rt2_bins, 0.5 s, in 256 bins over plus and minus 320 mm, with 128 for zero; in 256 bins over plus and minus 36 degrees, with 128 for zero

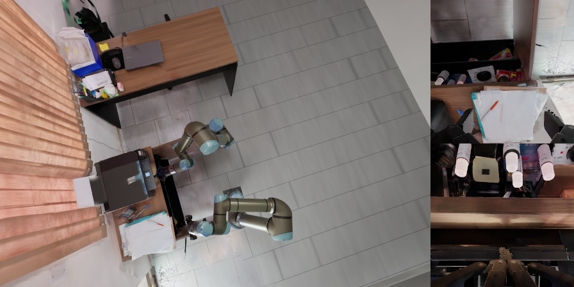R 573 -29 60, 89 5 -45, -5 100 0, 0. L 375 372 290, 46 3 -89, -1 100 3, 88. Camera 129 156 1727, -5 -19 -98, -97 25 0

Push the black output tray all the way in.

0 129 128 128 128 126 128 255 128 128 128 128 128 128 0
